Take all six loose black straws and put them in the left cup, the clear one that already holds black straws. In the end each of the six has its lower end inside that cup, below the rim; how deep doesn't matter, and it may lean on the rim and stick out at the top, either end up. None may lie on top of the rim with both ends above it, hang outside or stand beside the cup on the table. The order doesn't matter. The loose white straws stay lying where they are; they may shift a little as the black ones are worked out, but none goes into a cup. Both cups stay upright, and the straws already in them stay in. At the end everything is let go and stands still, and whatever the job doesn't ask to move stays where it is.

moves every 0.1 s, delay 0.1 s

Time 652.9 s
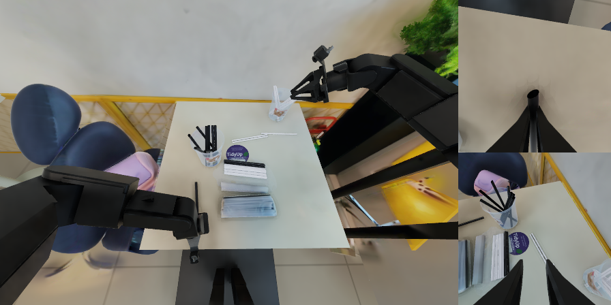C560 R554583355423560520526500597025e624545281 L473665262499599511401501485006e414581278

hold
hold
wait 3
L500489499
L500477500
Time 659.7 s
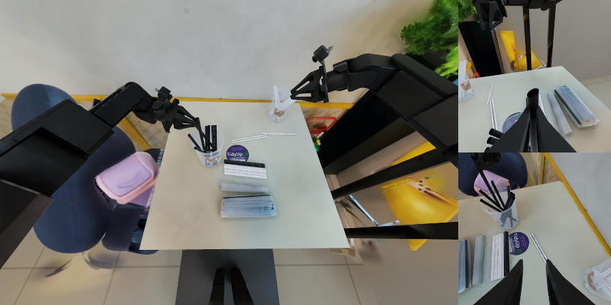C560 R554583355423561520526500597025e624545281 L478600332596514476476501403006e402562285

L490520499499499503494
L492519500
L494520498
L496517497e502495505
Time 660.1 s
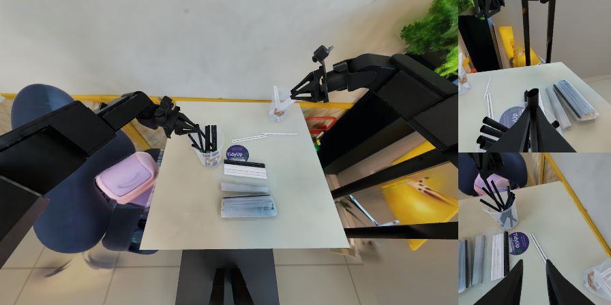C560 R554583355423560520526500597025e624545281 L475607332596517478477501403006e403561287

L498515497e502495505
L498509498
L498507500
L500508498
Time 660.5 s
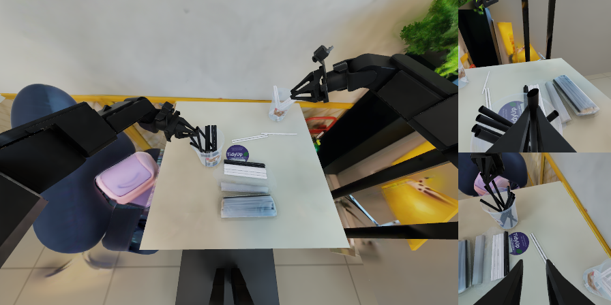C560 R554583355423561520526500597025e624545281 L474610332596516478478501402006e404560288

L501510498
L500510497
L500508497
L499507496
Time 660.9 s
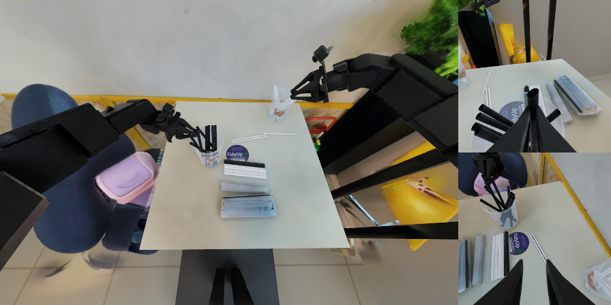C560 R554583355423560520526500597025e624545281 L475611332596515478478501402006e405560289

L500506496
L500506496
L500505497
L500506496
L500505497
L500505497
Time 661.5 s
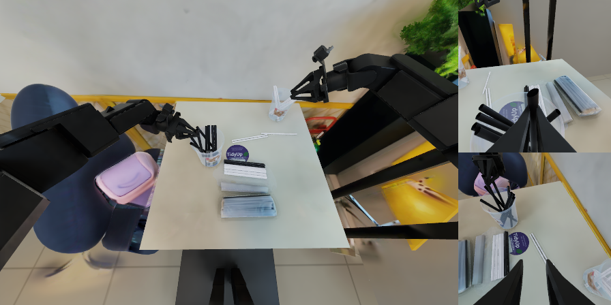C560 R554583355423561520526500597025e624545281 L475611332596515478478501403006e405560289

L500504497499500501514
L500504497499500501511
L500504498499500500510
L500504497
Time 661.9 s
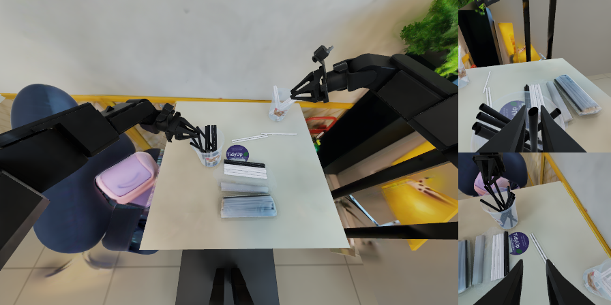C560 R554583355423560520526500597025e624545281 L475611332596516478478501403016e405560289

L500504497
L500504497
R499506498501495498500 L496494499
R498512495502490496500 L491483500
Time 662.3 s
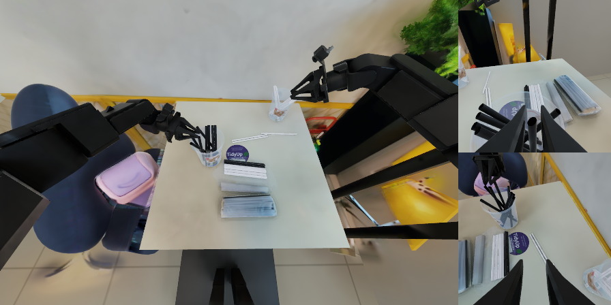C560 R555585353424563517520499598025e623545282 L474611332596517477477499403016e403559287

R498516498502489495500 L483473499500497501500
R492517497502486496500 L475464499502493501500
R492513499501490498500 L479465499503493498500
R492512501501490498500 L480475493503491500510e467491471
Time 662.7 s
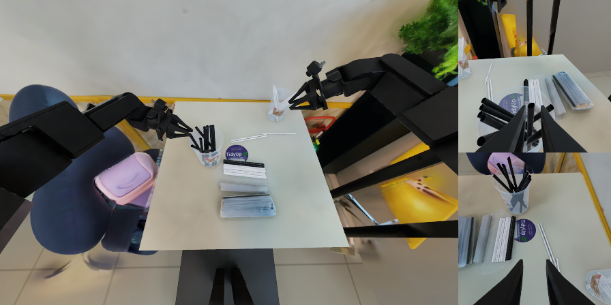C560 R554591350427568506505496600025e619546284 L466604331596524484484498401017e395557281

R493516497503484495500 L479482487502487504510e464490462
R488518497502483496500 L472487482502487508506
R485516496502483499500e480504516 L471486483501485506500
R484518493502483499500e487485517 L478484484501486505500
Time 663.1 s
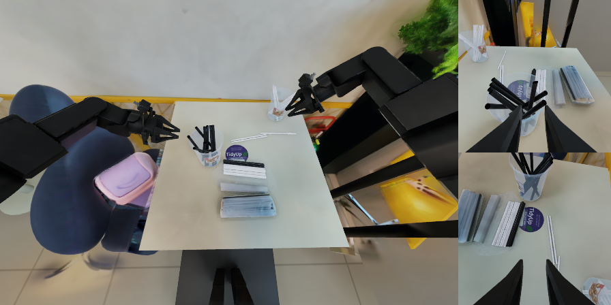C560 R552600348432572491479492597025e612546291 L454604326593537508510496401025e382552265

R489520488504480493500 L482484483501487505500
R491516489505478492500 L484484484500487505500
R492519487503479493500 L485484483499487505500
R494523487504480492500 L487484484499487505500
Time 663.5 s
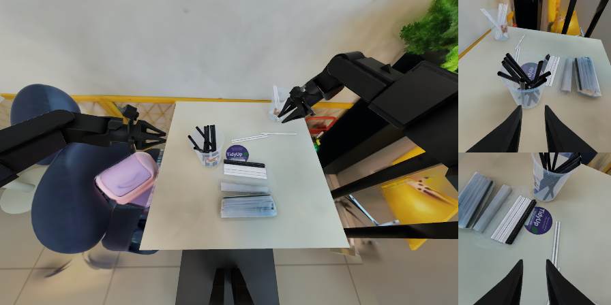C560 R552606346441578481456489589025e608540296 L446603323584547525530497405025e374545254

R490522487504479494500 L487485483499487505500
R488520488504478495500e481487515 L489484484499487505500
R490518489504479494500e481489514 L490485484498487505500
R493517490505480494500 L491484486499487504500
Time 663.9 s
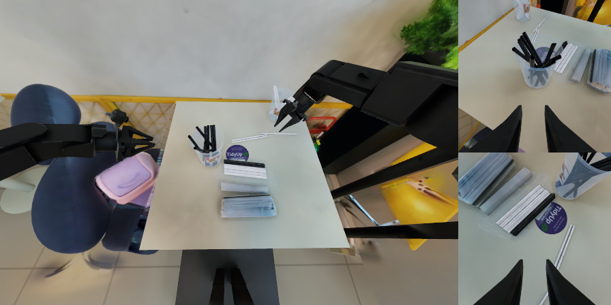C560 R550615342456585472431487571025e602536301 L436603318568560542554499416025e368535243

R491518489505480496500 L491485486499487504500
R491518488504479496500 L499486489499493501500
R490515489505479496500 L508486493
R490513491506479497500 L510487500501501496500
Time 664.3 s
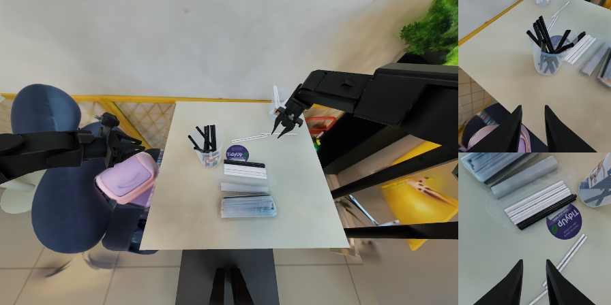C560 R549622340467589469415487551025e599536304 L432604314559565548562501421025e367531239

R490513490506479498500 L508489501501501496500
R491514490505480498500 L507489502501500497500
R490513490505480498500 L507489503502500497500
R491512491506480498500 L507490502502501497500
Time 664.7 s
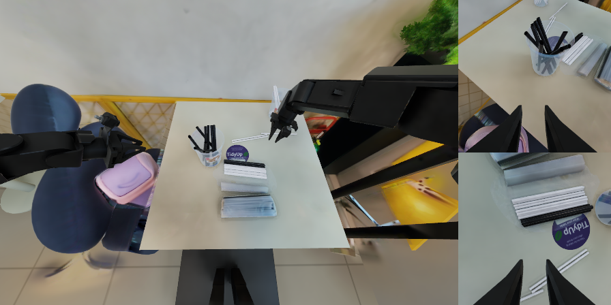C560 R547628337480593470403486522025e596536306 L434602314561564547561500421025e367530239

R491510491506480499500 L503494501
R492509491506480500500 L501496502
R492509492507479500500 L501497501
R492509492507480500500 L500498501
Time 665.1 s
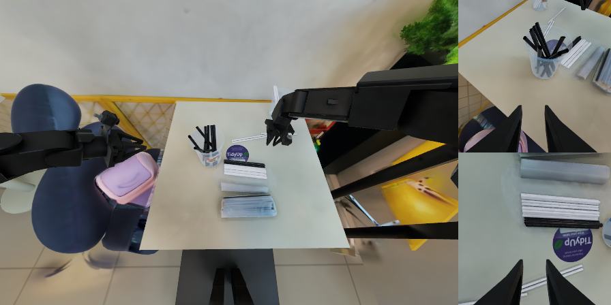C560 R546632335488596475401486493025e594536306 L434601314562563547561500421025e367530239

R492508492506480501500
R492507492506480501500
R494506493507481501500
R494505492506481502500
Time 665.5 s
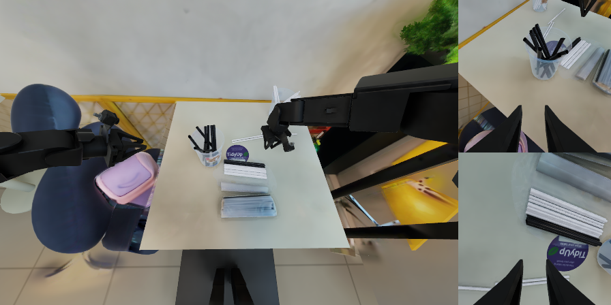C560 R544635333491598483407486465025e594536306 L435601315562563548561500421025e367530239

R495505492506481503500
R496505493507481502500
R499505493506481502500e508506495
R500505493506482502500e511508493
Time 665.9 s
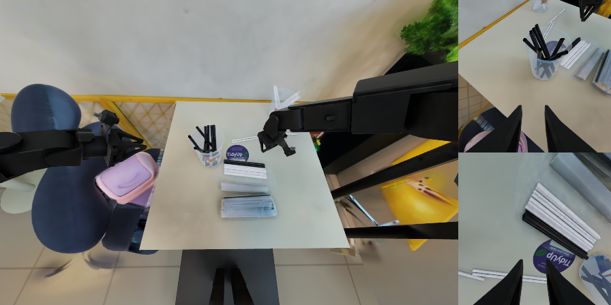C560 R542636333492599492422489439025e594536306 L435601314562563547561500421025e367530239

R499508491505485504500
R496511487504482504500
R496511488504481503500
R500513489505482502500e506512494
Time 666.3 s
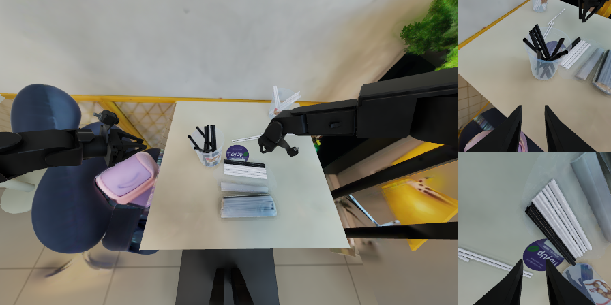C560 R540638331488599498438491422025e597537305 L435601315562563547561500421025e367530239

R500513490505482502500e508514493
R498515487503484504500
R498514491504483504500
R499515494505483504500
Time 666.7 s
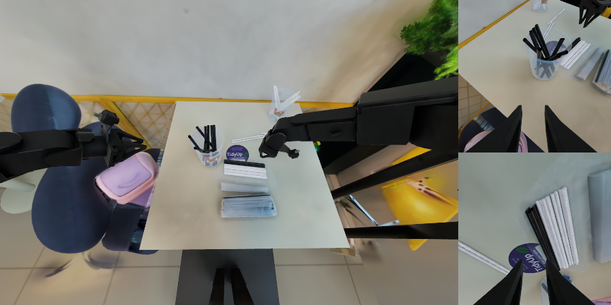C560 R539641329482598503463496407025e598541303 L435601315562563547561500421025e367530239

R503520494504483503500e500514496
R503524495502486502500e497517497
R501526495500491503500
R502520500501492502500
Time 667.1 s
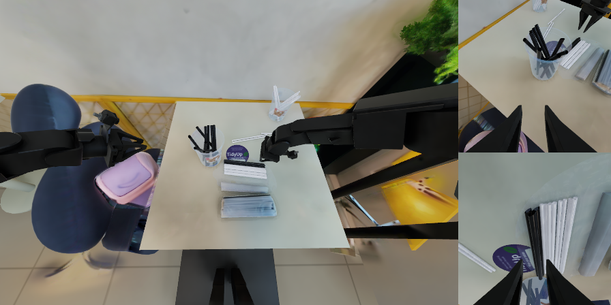C560 R540649328476597504484500401025e597543303 L435601315562563547561500421025e367530239

R499516500500493502500
R498513496499495500500
R500514494
R499513494
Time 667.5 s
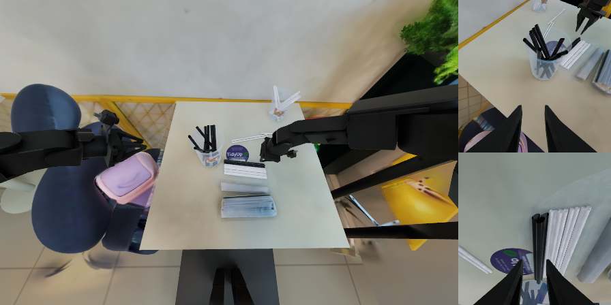C560 R541651329475597504489501401025e595545303 L435601314562563547561500421025e367530239

R498515494
R498515493
R497515494
R498512494
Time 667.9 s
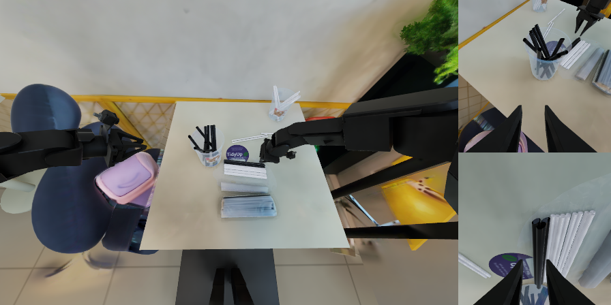C560 R541654329475597504489501401025e594547303 L435601314562563547561500421025e367530239

R498510494
R498507494
R498507494
R498507493
R498507493
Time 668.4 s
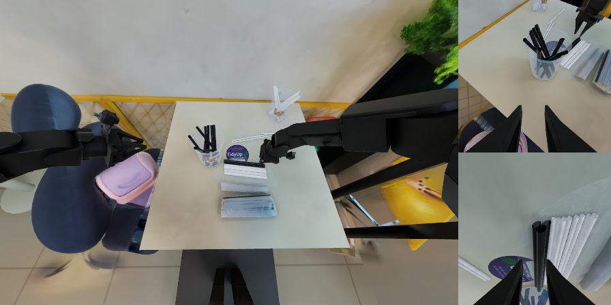C560 R541655329475597503489501401025e594548303 L435601315562563547561500421025e367530239

R498506494
R498503498
hold
hold
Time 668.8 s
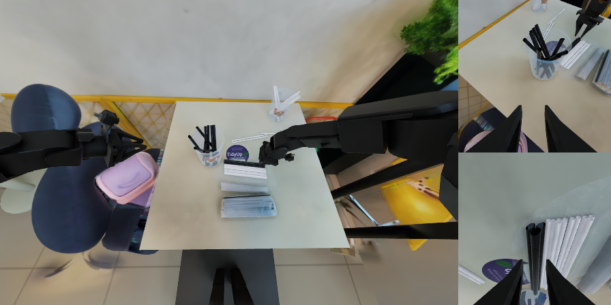C560 R540656328475597503490500401025e593548303 L435601315562563547561500421025e367530239

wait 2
R501502500500500500494
R501504499500500500494
R501507498
R500509496
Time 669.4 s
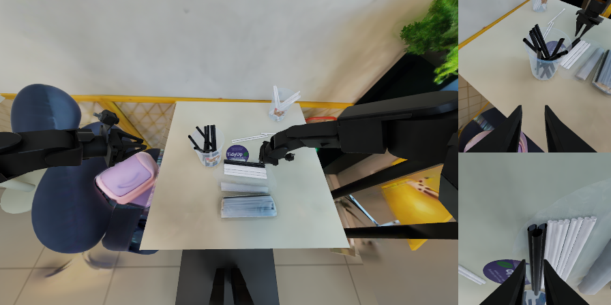C560 R540657328475597503490500401019e593549303 L435601315562563547561500421025e367530239

R499507497
R499507498
R500507500
R500507499
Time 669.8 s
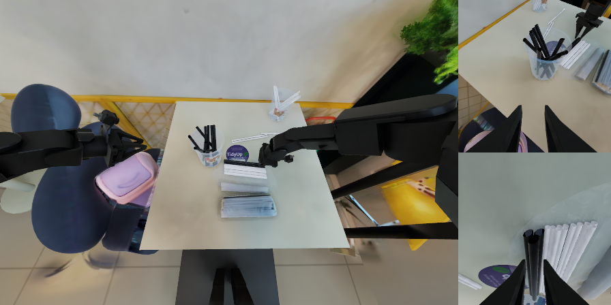C560 R540660327475597502490500401019e591551303 L435601315562563547561500421025e367530239

R501508499
R500508500
R500506500
R500504499
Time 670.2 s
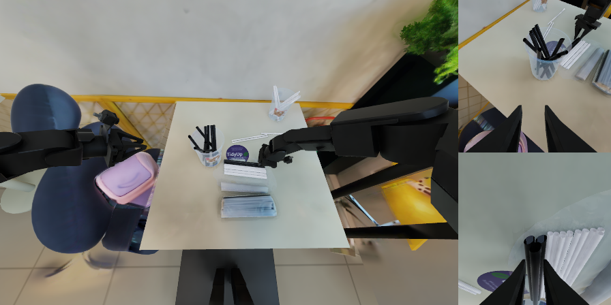C560 R540662327475597503490500401019e591552303 L435601315562563547561500421025e367530239

hold
hold
hold
hold
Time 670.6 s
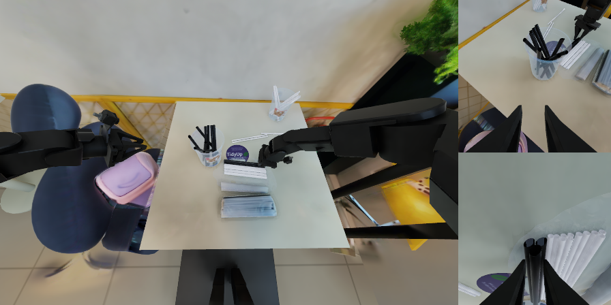C560 R540662327475597503490500401019e590552303 L435601315562563547561500421025e367530239

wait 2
R500502499
R500501500500500500481
R500501500500500500481
R500500500500500500493
hold
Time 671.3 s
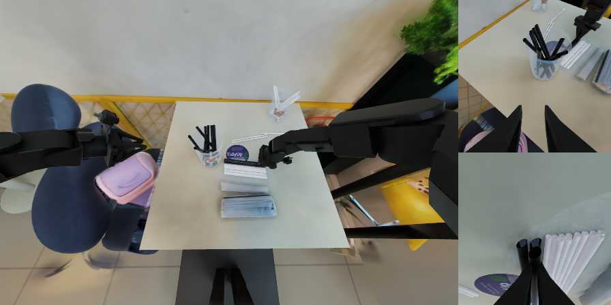C560 R540662327475597502490500401006e590553303 L435601315562563547561500421025e367530239

hold
R500500500500500500495
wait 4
R506491497
R512482494
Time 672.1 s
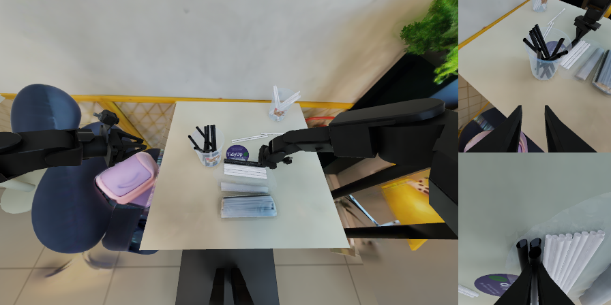C560 R540662325475597502491499400006e593550302 L435601314562563548561500421025e367530239

R516467493499506500496
R520455499498512499496
R507456502497515500496
R493461505497516501496
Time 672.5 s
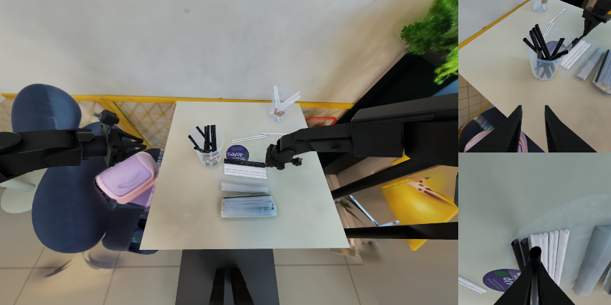C560 R548651323480598501475495403006e600546300 L435601315562563547561500421025e367530239

R487467505496516501496
R488467505496517501496
R492467509497518499496
R494467509497518499496
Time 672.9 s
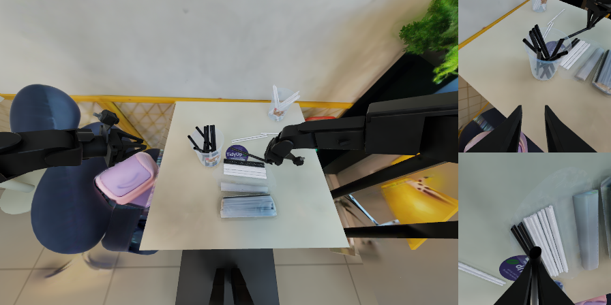C560 R544640322483599497448488415006e604541298 L435600315562563547561500421025e366529239

R491467508497517500496e510493495
R491466507496517500496e509493495
R492468506496518501496
R493470505496517500496
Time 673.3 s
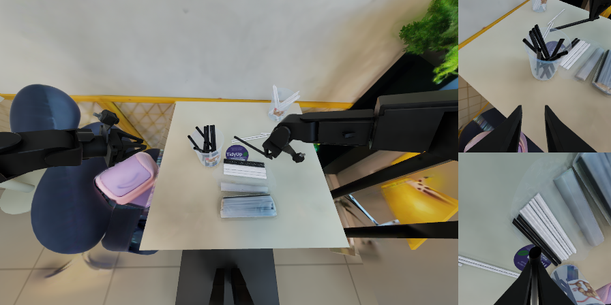C560 R541631323485599493430485430006e606539298 L435600315562563547561500421025e366529239

R493467507497518499496
R492465509498518499496
R489465507497516500496
R489467507497516500496
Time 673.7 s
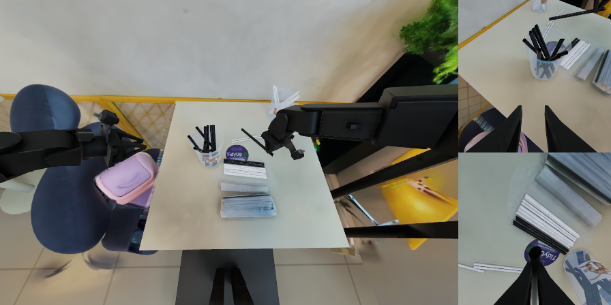C560 R541622323488599489413484454006e606537298 L435600315562563547561500421025e366529239

R487467508497517500496
R484467507497516501496
R484467507497515501496
R486468507496516501496
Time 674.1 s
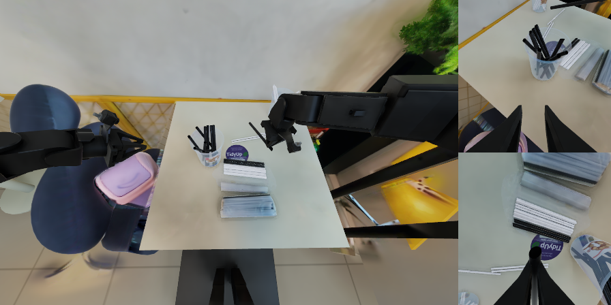C560 R538613324487598484403484480006e605535300 L435600315562563547561500421025e366529239

R485468508496516502496
R484468508496516502496
R484469509496517502496
R483470510496517503496
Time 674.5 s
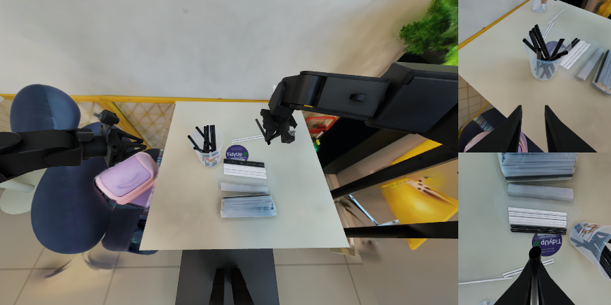C560 R533602324483596478402484510006e602534301 L435600315562563547561500421025e366529239

R484471510496517503496
R485473510495518504496
R483475509495518505496
R483478508494518505496
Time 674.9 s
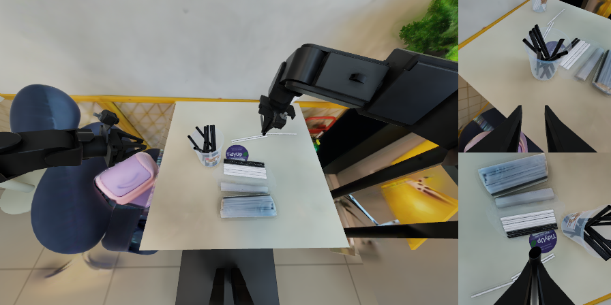C560 R528593327474594476408484536006e599535303 L435600315562563547561500421025e366529239

R481481504493517506496e493499504
R481481505493518506496
R488476518497519504495
R489471525497521505496
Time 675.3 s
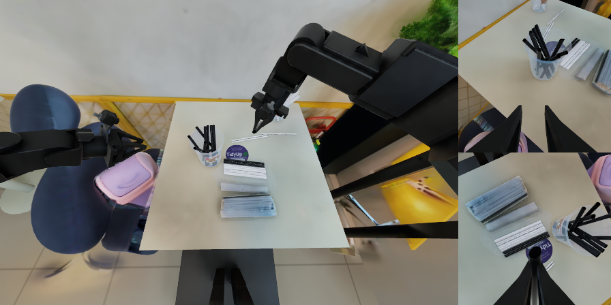C560 R520586324461588472420483558006e597534304 L435600315562563547561500421025e366529239

R487479519495520506495e501482502
R487483517495519506495
R492485514495518503495
R493487512495518504495
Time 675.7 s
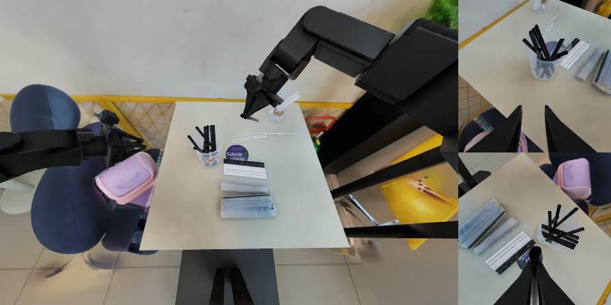C560 R510579328444579475440482578006e597528305 L435600315562563547561500421025e366529239

R493489511495517505495
R491488509495516506495e507488497
R487486507495516508495e507492497
R487486505496515507495
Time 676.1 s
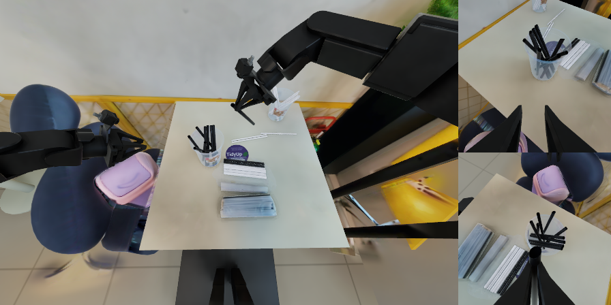C560 R503575332431571484463485592006e599525305 L435600315562563547561500421025e366529239

R485487503495514509495
R484490501495514510495
R483493500495514511495
R482493498495513511495
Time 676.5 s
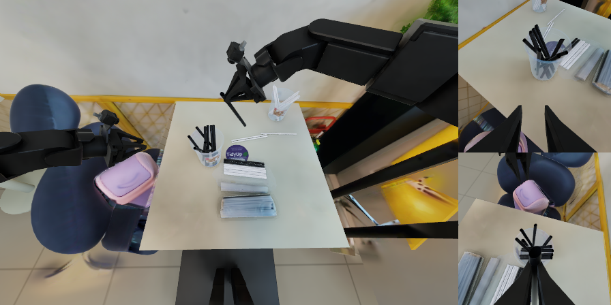C560 R496572335420560496486488598006e600528304 L435600315562563547561500421025e366529239

R480488500495513513495
R479487500496513513495
R480490499496512512495
R482490496497509511495e498525496
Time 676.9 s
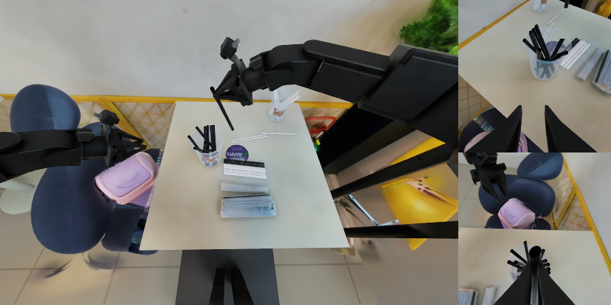C560 R489570337413548511509493599006e600536302 L435600315562563547561500421025e366529239

R484490496497507509496e497523497
R487491495498503506495
R490492497500502505495
R492490501500504506496
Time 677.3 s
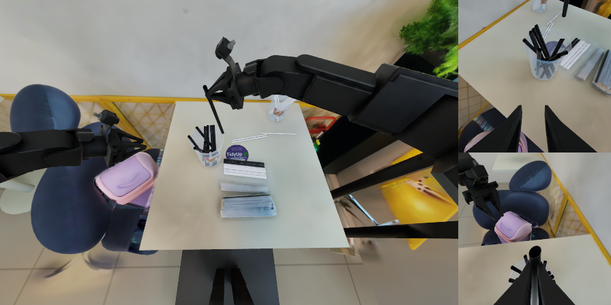C560 R485569337411543515515496599006e599541301 L435600315562563547561500421025e366529239

R491493499499504506495
R489494497499503505495
R489492498499503505495
R490491498499504506496
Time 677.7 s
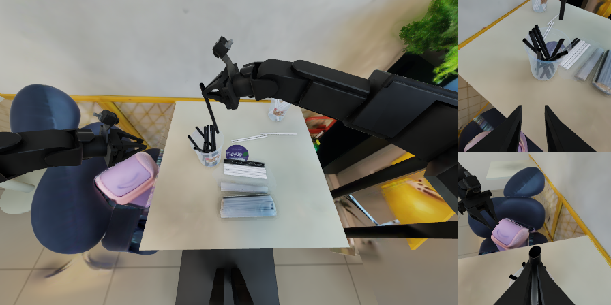C560 R482568338410538521523500597006e598544301 L435600315562563547561500421025e366529239

R494492498500502504496
R496494496
R498494499
R499494500
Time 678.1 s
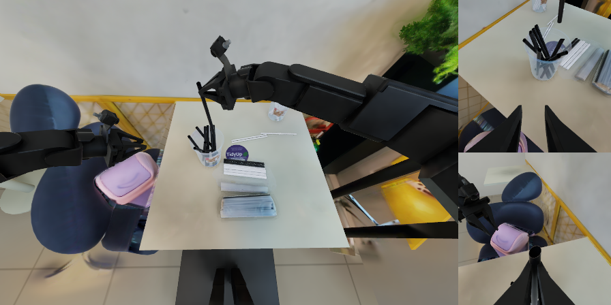C560 R481568337410536522524501597006e597546301 L435600315562563547561500421025e366529239

R499494500
R499494500
R499495500
R499497499
R499498500
hold
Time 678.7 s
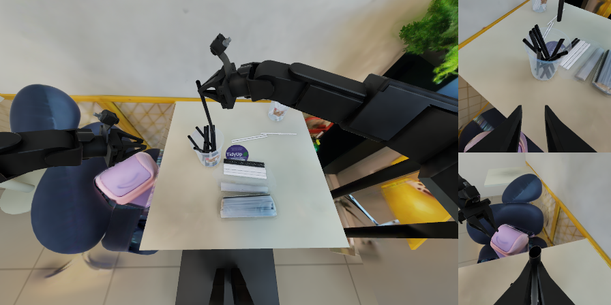C560 R481567337409536522524501597006e597546301 L435600315562563547561500421025e366529239

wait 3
R501512500
R502525500
R503540498
R506549500497502499496
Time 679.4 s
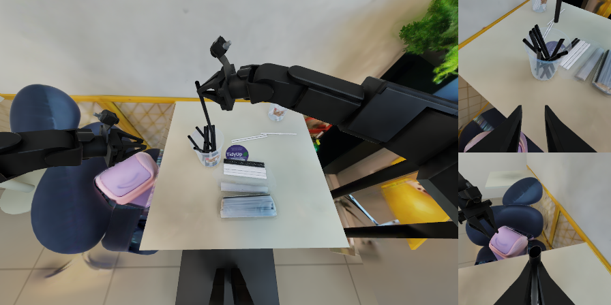C560 R480572337408532523523498597006e597549300 L435600315562563547561500421025e366529239

R506548499497502498496
R506547499497501498496
R506546500498500498496
R507546501497501498496e497522491
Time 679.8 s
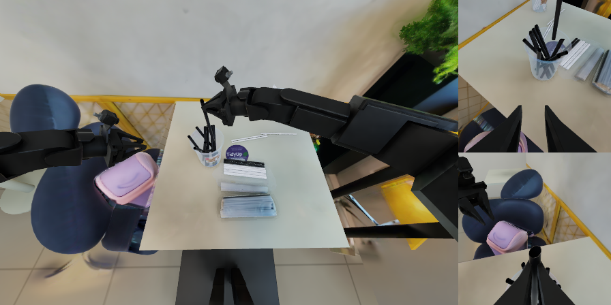C560 R482585337408532523523498597006e596555298 L435600315562563547561500421025e366529239

R506548499497501498496e496524490
R505546499497502499496
R506539503498502498496
R505527502
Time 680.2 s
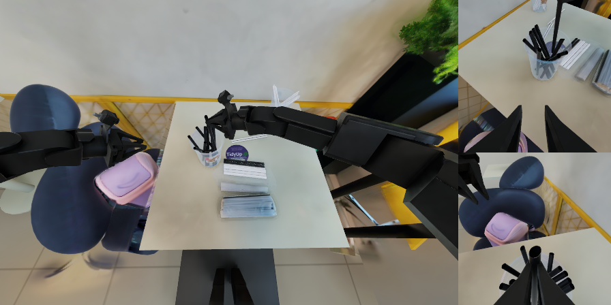C560 R483599337409533523524499597006e595562295 L435600315562563547561500421025e366529239

R505526500
R503527497
R503528497
R504526496
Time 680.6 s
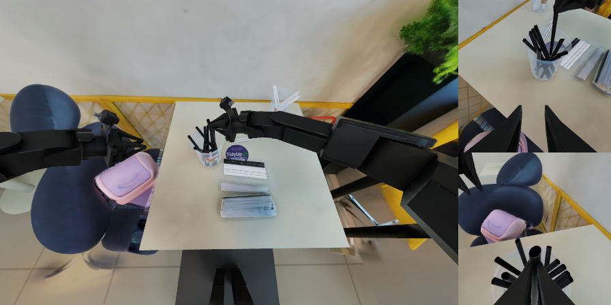C560 R484605337409533523524499597006e594563295 L435600315562563547561500421025e366529239

R504522497
R503520497
R502519497
R502518496
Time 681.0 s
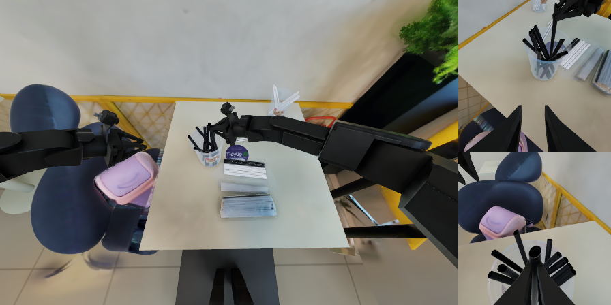C560 R484608337409533523525499597006e593565294 L435600315562563547561500421025e366529239

R503519497
R503518497
R503515497
R502512496
